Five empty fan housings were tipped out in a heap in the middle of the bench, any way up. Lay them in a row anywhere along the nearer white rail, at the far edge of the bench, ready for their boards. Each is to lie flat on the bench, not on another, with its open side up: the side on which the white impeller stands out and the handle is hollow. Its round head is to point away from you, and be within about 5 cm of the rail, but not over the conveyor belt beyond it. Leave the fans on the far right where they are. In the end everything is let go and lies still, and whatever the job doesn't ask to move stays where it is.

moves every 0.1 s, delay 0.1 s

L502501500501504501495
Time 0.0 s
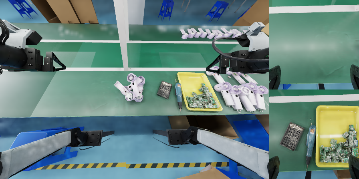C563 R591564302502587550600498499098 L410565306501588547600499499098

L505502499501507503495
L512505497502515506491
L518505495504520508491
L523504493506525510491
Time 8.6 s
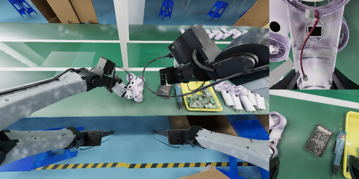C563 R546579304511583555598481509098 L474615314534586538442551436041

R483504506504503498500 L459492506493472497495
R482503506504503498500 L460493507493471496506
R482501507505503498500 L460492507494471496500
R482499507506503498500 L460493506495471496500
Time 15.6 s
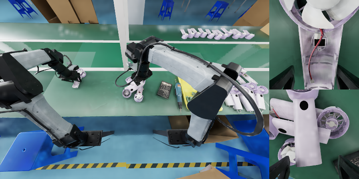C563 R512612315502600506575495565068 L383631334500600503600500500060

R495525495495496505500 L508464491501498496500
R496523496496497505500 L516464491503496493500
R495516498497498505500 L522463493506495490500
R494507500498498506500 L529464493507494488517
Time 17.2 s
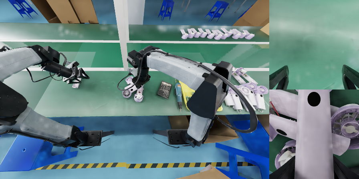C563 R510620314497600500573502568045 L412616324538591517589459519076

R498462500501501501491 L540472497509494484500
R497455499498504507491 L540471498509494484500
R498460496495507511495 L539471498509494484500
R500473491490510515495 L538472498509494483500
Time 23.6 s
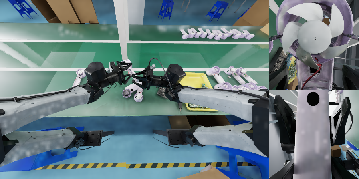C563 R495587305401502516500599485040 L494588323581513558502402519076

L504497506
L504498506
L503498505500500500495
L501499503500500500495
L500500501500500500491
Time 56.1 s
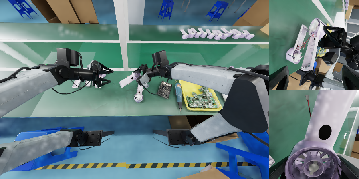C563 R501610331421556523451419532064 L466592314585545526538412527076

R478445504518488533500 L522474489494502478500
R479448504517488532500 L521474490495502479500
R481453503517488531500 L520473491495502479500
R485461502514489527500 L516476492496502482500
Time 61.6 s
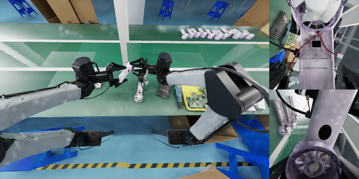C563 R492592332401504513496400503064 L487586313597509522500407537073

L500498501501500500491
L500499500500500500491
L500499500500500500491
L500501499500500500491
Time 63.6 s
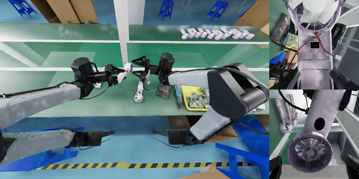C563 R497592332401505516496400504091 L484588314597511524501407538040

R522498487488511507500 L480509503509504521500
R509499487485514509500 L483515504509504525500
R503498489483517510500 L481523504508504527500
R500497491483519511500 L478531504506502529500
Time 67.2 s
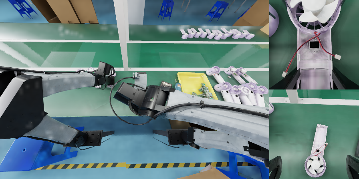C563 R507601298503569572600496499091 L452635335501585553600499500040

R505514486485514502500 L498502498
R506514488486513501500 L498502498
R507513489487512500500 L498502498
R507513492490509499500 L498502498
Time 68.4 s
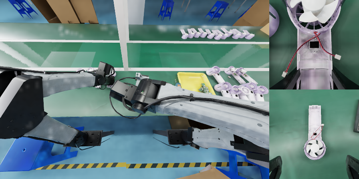C563 R508605293511581558599499483091 L452635335500585553600500500040

hold
hold
hold
R499504500 L500501499499500500520
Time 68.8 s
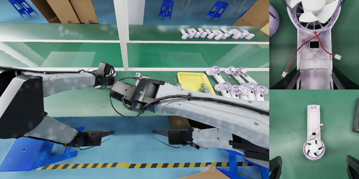C563 R508605293511581558598499482091 L452635335500585553600500500040

R499509500 L500501499499500500520
R499522499 L501499501500500499512
R500536498 L504494505503500498500
R500547497 L504490503503500498500
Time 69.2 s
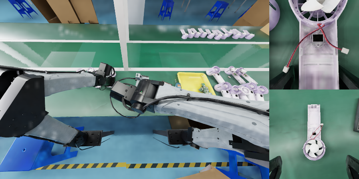C563 R508607293512581557598499482091 L450637333498587550600502500059

R497550497 L504485502503501498500
R493537499502500503500 L503484502503500498500
R492534502502500504500 L503470498503500498500
R493535504502500505500 L503456495503500498500
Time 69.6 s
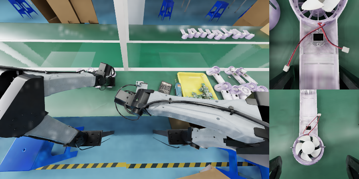C563 R510621292515581556598495481091 L450637332498587549600502501059

R495529503502500503500 L505456498504501497500
R498528505 L507454502506502496500
R498525510502499503500 L507457502506503496500
R501525513 L508463500505507497500
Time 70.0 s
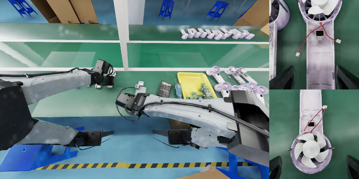C563 R509629293513581557598498481091 L449629329497588548600503501059

R502526514 L511465503507511496500
R499519510 L514466505508515495517
R498514507 L515467505508517495517
R498509502500497500500 L516468504507518495509
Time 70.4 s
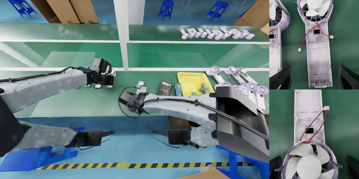C563 R510635297513581558598500479091 L450624328501587549600503493072

R500508500 L515468504507518495500
R501507499 L514468504507518495500
R502507498 L514466505508519494500
R502507498499498498495 L514464505509519494500
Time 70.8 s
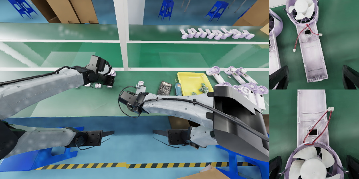C563 R509636298511581558598501479091 L452621326508587548598503478076

R502506498499498498495 L515463506510519494500
R502506498499498498491 L516462506510519494500
R502504499499499499491 L516462506510519493500
R501502499500499500491 L515461506510519493500
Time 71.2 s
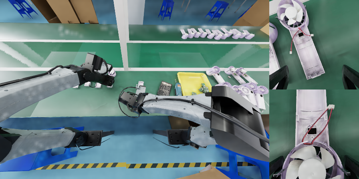C563 R509637298512581558598499481082 L454617325517587547593502463076

R500501500500500500491 L515461506510520493500
R499493500500500500491 L516461505510520494500
R499485501500500500491 L516461504510520494500
R498471502500498500491 L516461503510520493500
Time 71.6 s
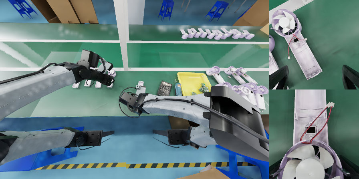C563 R510638297512581557598499481068 L456613325526585545586501449076

R497457503501495500491 L515460503510520493500
R496452506502488501491 L515460502510520493500
R496452509502481501495 L516459502510520493500
R496459511502476500495 L516460501509520493500
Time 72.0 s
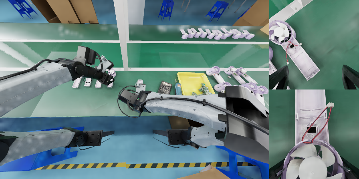C563 R509630298509581557599497488063 L457609324534584542577500437076

R496468512502473498495 L515461500509520493500
R495473511502471498506 L515462499509520493500
R492474512502469499500 L515465498509520494500
R490471513502469500500 L515466498508520494500
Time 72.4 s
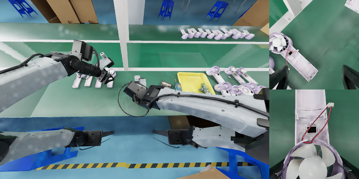C563 R510623302498582557599494512063 L459603324542582538566501425076

R488469513503468501500 L515467499508520493500
R486468512503468502500 L514469499507520493500
R486467511504467502500 L514472498506520493500
R485466512504467503500 L514472497506520494500
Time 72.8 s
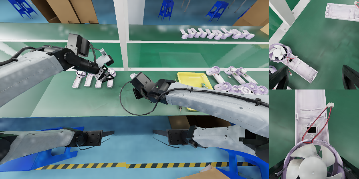C563 R511619306485584553592492539063 L461597323549580534554502416076

R483462513505467504500 L514471496506520493500
R482459514505467505500 L514471496506520493500
R482457513505467505500 L514472495506520493500
R484459510504466503500 L514472495506520493500
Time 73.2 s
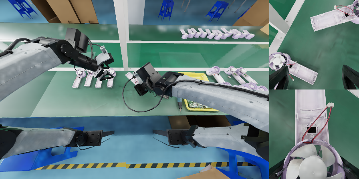C563 R510613312470584545575491566063 L463592323555579526538504408076

R486462508504466502500 L514472494506520493500
R487468506503466501500 L513472495506519493500
R489474505501466501500 L513472494505519493500
R490477504500466500500 L512472493505519493500
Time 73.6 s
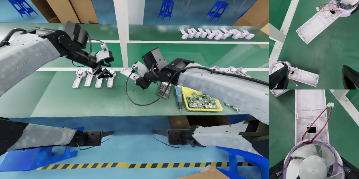C563 R508604317459583537552489584063 L466588322559578518523506403076

R490475503500466500500 L512472493505519492500
R489474501500466501500 L511474492504519492500
R490475499500466501500 L511475492504519492500
R492481495499471501500 L510478492504517492500
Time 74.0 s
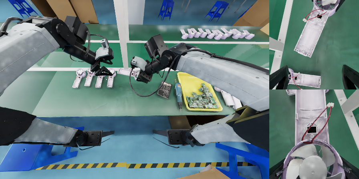C563 R506599322453584526529487595063 L467584322562578511509508401076

R494485492499475501500 L509480492503515492500
R495490489498483502500 L508483493503510492500
R495490489498489503500 L507484495502507492500
R495490491498493504500 L507485496502504493500
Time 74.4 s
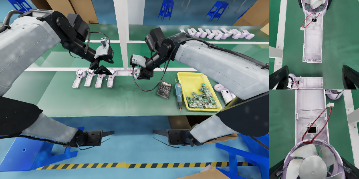C563 R506598323450585515509487599063 L468582321563577505497509400076

R494489494499496504500 L506485498502503493500
R494488497500497504500 L507485500503502492500
R494488498500498505500 L506486500502502493500
R494490498500498504500 L505490500502501495500
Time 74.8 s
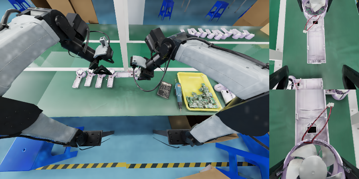C563 R506597321450585513505488599063 L469581320565576504495509401076

R496494498499499503500 L503492500502501497500
R498496499 L502496500
R499498500 L501497500
hold
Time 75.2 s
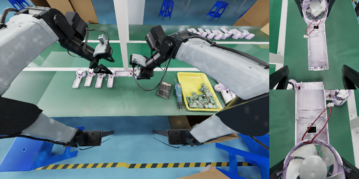C563 R504595321447584512504489599063 L470579320568573504495510401076

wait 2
L500501500
L499503500500499500500
L499510499
L499517497499498500500
L502523496499497500500
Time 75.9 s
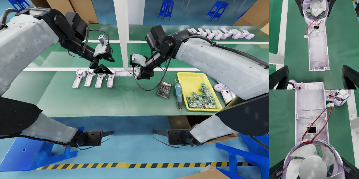C563 R504595321446584512504489599063 L470580320568573504495510401076

L504523497500496499500
L509520499502497499500
L512517501502497499500
L516514502
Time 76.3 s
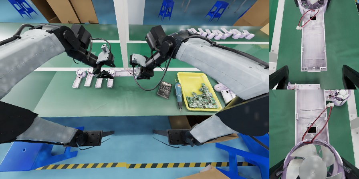C563 R504595321446584512504489599063 L470588319569573504497508400076

L516513502
L513512502
L511511501
L507509501
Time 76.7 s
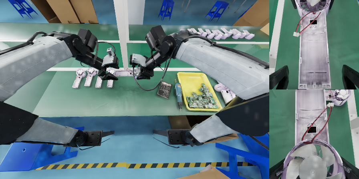C563 R504595321446584512504489599063 L475592319570572505497509400076

L504508500
L502506500
L500507498
L500506498
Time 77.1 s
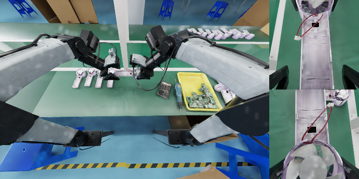C563 R504595321446584512504489599063 L476593320570571506498510401076

L500507497500499503500
L500506497500499503495
L499505498500499503495
L499501499500499502491
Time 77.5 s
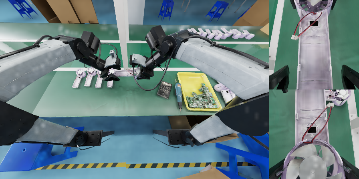C563 R504595321446584512504489599063 L477594319569572505498509400073

L499499500501499501491
L499499500500500500491
L500500500500500500491
L500501500500500500491
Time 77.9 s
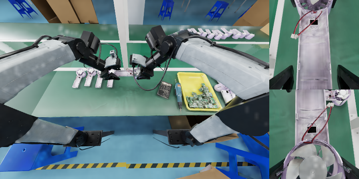C563 R504595321446584512504489599063 L476594319568573506499510400060

L500501500500500500491
L500501500500500500491
L500500500500500500491
L500500500500500500491
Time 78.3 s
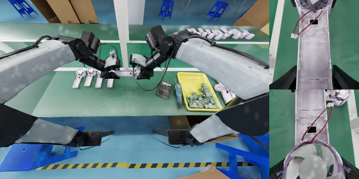C563 R504595321446584512504489599063 L476594319568573506499510400047

L500500500500500500491
L500500500500500500491
L500500499499500500491
L500500499499500500495
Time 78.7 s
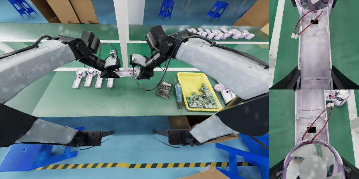C563 R504595321447584512504489599063 L476594319568573507499510401040

L500500499499500500495
R501500500500500500528 L500500499499500500495
R501500500500500500528 L500500499499500500506
R504494499500500500516 L496504500
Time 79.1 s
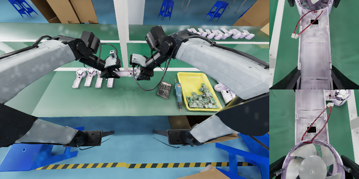C563 R504595321447584512504489599082 L476594319568573507499510401040

R508489498 L493509502
R516478495500502500500 L489515504500496499500
R523470491500503500500 L487520506500492499500
R530471487500508501500 L489517509500484499500
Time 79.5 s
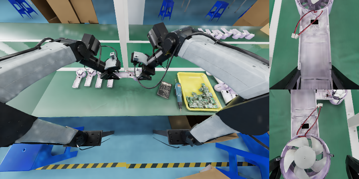C563 R507593322447584513507489599090 L475598318568574505500507400040

R535471484500513502500 L495509513502478498500
R538480481500517502500 L499504516504474498500
R539492481498520501500 L501503519504472498500
R538501484498521501500 L503505521504471498500
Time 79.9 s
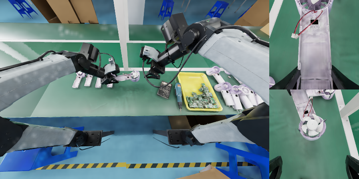C563 R518585319448583520520489597090 L472605317565575516520503402040

R537502489499521502500 L502506522503470498500
R537500491500522503500 L500506523504469498500
R536497492501522503500 L500504523504468498500
R535497491501522503500 L500503524505468498500
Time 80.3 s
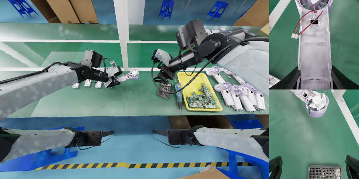C563 R531586314453584528542493591090 L473610318557577530545501411040

R535498491501521503500 L500502524505468497500
R536500491501522502500 L498502524505468497500
R537501491501522502500 L497502523506467497500
R537501490501522502500 L498502523506467498500
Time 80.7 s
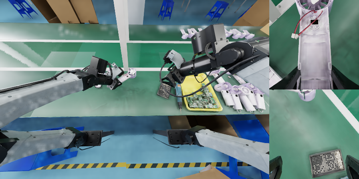C563 R543586311459583538561494579090 L473615319546578542568500426040

R537501490501521502500 L498502523506467498500
R536501490501521502500 L497503523505467498500
R536502490500521502500 L495509522504466498500
R537503489500521502500 L494514520503466499500
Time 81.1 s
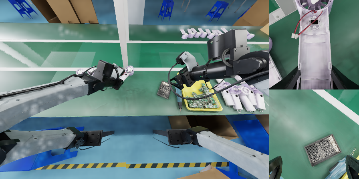C563 R555586308467582547578495562090 L475617321533578554585500448040

R537504488499521502500 L494514519503466499500
R537505486499521502500 L495511519503466499500
R536506485498520502500 L495508521504466499500
R524506488498514501500 L496500520506474499500
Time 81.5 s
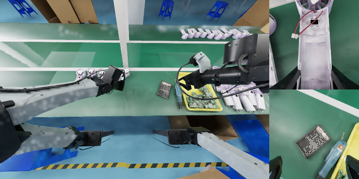C563 R569585304479581555592497540090 L475625323513580558597500477040

R520506489498513501500 L495505517506478499500
R519507489498513501500 L494510513505482500500
R518507489498513501500 L495512513504485501500
R513505490499510500500 L498511513505489501500
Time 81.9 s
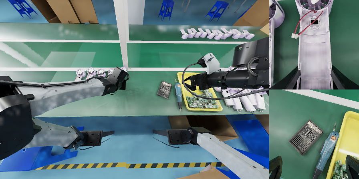C563 R575586303485582556596499528090 L474628324505580559600500492040

R507505492499506500500 L499508514506493500500
R506505493499505500500 L500506515507495500500
R505506494499505500500 L500506513506496500500
R504505494499504500500 L498509511505497501500
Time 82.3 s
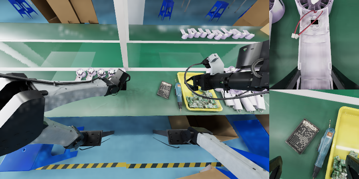C563 R578586301488582557598500521090 L474631325502580560600499497040

R503505494 L497509509504497502500
R502504495 L496511508504497502500
R501504495 L496511508504497502500
R501504495 L496510508504497502500
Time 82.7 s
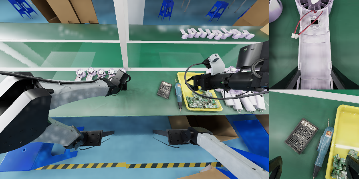C563 R578586301489582556598500518090 L474633325503580561600499498040

R501504495 L496509507504497502500
R501503496 L496508506503497503500
R500502498 L495507506503497503500
L495507505502497503500
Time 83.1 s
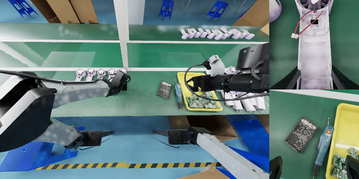C563 R578587300490582556598500518090 L475634326503579562600498498040

L495507505502498503500
L495506505502498503500
L495505504502498503500
L495503503501498502500
